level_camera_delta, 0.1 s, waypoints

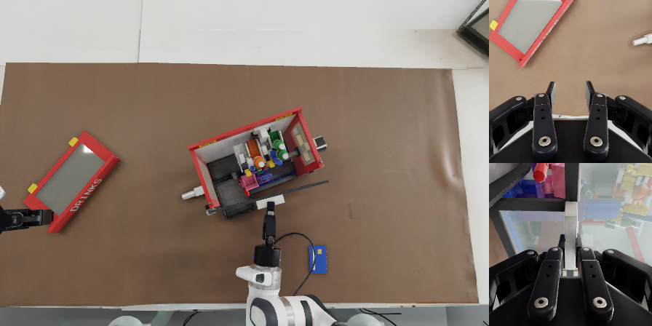R 91 786 -11, 9 1 100, -1 -100 1, 13. L -399 549 -30, 0 100 0, 100 0 6, 41. Camera 890, 2 99 14, 100 -2 0

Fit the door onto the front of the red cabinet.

R501519501500499499487 L500500500500499500501
